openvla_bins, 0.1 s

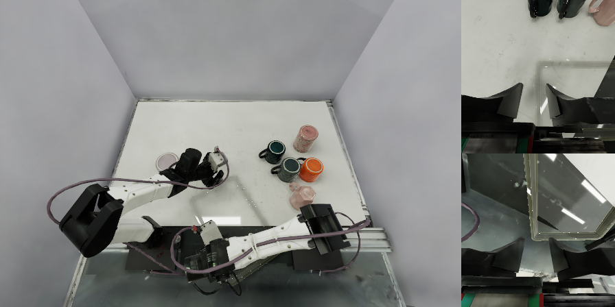R -23 376 676, -7 37 93, 87 -44 24, 54. L -51 89 847, 71 -6 70, 50 74 -45, 53. Camera 858, 0 -51 -86

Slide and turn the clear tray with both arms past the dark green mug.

128 129 128 128 128 128 161 128 128 128 128 128 128 159
